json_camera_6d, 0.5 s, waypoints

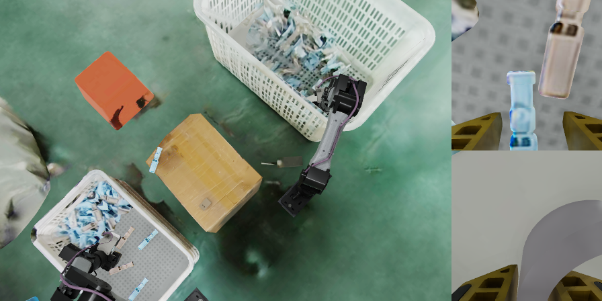R 434 -180 1569, -2 11 99, 100 -8 2, 20. L -457 403 1331, 12 3 99, 90 41 -12, 47. Camera 1506, 0 -26 -97
{"right": {"position": [0.434, -0.180, 1.569], "rotation": [-0.082, -0.991, 0.106, 0.996, -0.080, 0.024], "gripper": 0.020}, "left": {"position": [-0.457, 0.403, 1.331], "rotation": [0.410, -0.912, -0.021, 0.905, 0.410, -0.118], "gripper": 0.047}}

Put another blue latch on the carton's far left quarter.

{"right": {"position": [0.433, -0.179, 1.569], "rotation": [-0.083, -0.991, 0.107, 0.996, -0.080, 0.025], "gripper": 0.038}, "left": {"position": [-0.458, 0.402, 1.330], "rotation": [0.410, -0.912, -0.016, 0.904, 0.409, -0.122], "gripper": 0.000}}
